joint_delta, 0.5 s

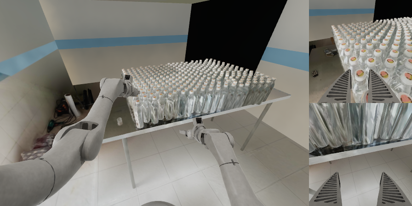R joints -68 0 -1 -101 -1 -54 1, 517 -220 27, 76 1 -66, 2 -100 0, 119. L joints 28 3 8 -68 -7 52 -1, 730 171 223, 83 -10 -54, -13 -99 0, 51. Base. Camera -106 24 675, 84 0 -55, 0 -100 -1

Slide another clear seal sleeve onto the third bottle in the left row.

L500505496439499561500509 B500500500
